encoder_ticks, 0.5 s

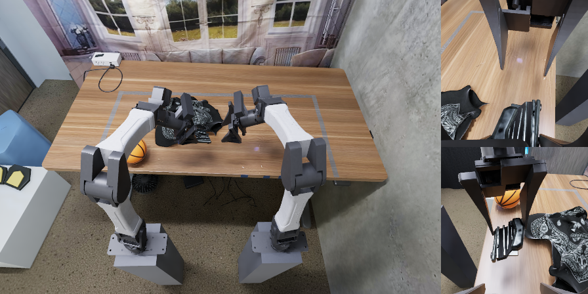R joints 10 103 86 -49 -61 -66, 366 -58 163, 5 90 -44, 100 -3 4, 72. L joints -14 97 81 -41 46 53, 363 60 154, 18 -79 -59, -98 -18 -5, 60. Camera -187 -11 887, 56 -3 -83, -2 -100 3
2158,3218,3023,1493,1351,1297,72,1891,3156,2966,1577,2576,2653,60

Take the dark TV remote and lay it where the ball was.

2220,3218,3025,1526,1409,1370,73,1900,3158,2972,1578,2606,2652,47
